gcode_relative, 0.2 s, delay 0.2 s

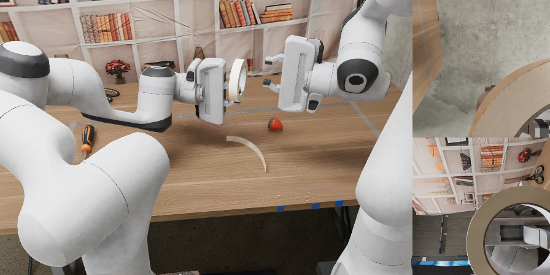R 451 -129 303, 42 91 0, -1 0 -100, 50. L 502 -58 209, -43 -90 1, 0 1 100, 20. Camera -449 139 773, 80 -9 -59, -12 -99 -1

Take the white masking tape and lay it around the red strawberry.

T1 G91 G1 X13.3 Y21.5 Z0.7 A0.0 B0.0 C0.0 S51.6
T2 G91 G1 X-0.4 Y-0.5 Z0.8 A-0.5 B0.1 C-0.1 S0.0
